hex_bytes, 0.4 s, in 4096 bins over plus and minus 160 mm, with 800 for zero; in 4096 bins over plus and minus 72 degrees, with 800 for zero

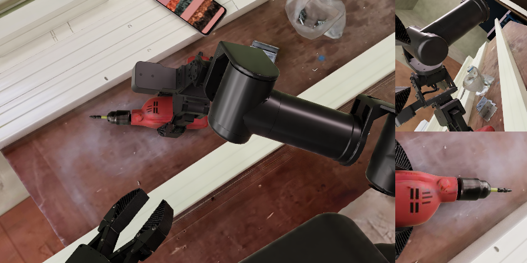R -68 1091 277, -42 91 -3, 0 4 100, 64. L -69 840 72, 59 16 79, -67 64 37, 52. Camera 1114, 0 98 21, 100 0 0

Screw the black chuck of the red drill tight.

80A800802800800800B74800800800800800800817
